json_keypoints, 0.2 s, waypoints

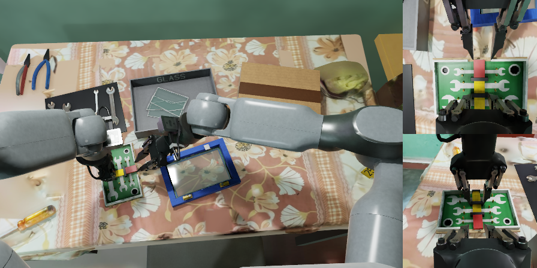R 401 199 63, -16 65 -74, 97 24 0, 30. L 386 276 41, 0 0 -100, -97 -25 0, 32. Camera 117 26 916, 41 -1 -91, -4 -100 0
{"right": {"points": [419.9, 120.8, 152.0, 376.3, 193.3, 63.3, 425.0, 205.3, 63.4]}, "left": {"points": [385.4, 275.0, 161.4, 360.7, 269.2, 41.3, 411.0, 281.9, 41.6]}}

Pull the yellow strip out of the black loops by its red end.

{"right": {"points": [419.8, 124.1, 148.0, 376.3, 196.7, 59.3, 425.2, 208.7, 59.4]}, "left": {"points": [385.4, 275.1, 161.4, 376.2, 273.1, 41.3, 395.6, 278.0, 41.4]}}
